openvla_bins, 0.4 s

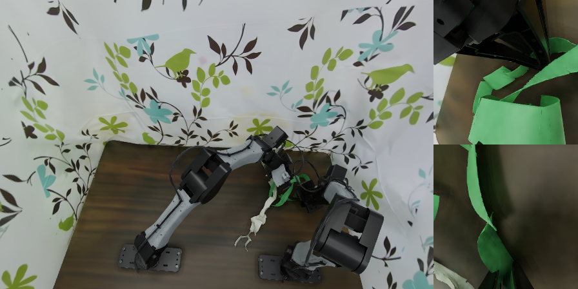R 307 201 929, -26 22 94, 37 92 -11, 10. L 285 128 926, 71 60 37, -71 61 36, 9. Camera 898, 2 -55 -84

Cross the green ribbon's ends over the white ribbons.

119 129 127 145 127 140 0 128 128 128 128 128 128 0
